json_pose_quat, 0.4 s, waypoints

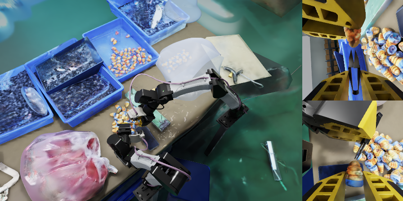R 268 186 139, 9 56 -82, 99 -16 0, 25. L 295 252 139, 73 -60 -32, -27 17 -95, 16. Camera -168 474 1188, 40 -34 -85, -64 -77 0
{"right": {"position": [0.268, 0.186, 0.139], "rotation": [0.192, -0.728, -0.617, -0.228], "gripper": 0.025}, "left": {"position": [0.295, 0.252, 0.139], "rotation": [0.237, -0.360, 0.728, -0.532], "gripper": 0.016}}

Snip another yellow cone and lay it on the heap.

{"right": {"position": [0.271, 0.184, 0.138], "rotation": [0.191, -0.730, -0.615, -0.228], "gripper": 0.013}, "left": {"position": [0.294, 0.252, 0.138], "rotation": [0.237, -0.361, 0.728, -0.532], "gripper": 0.010}}
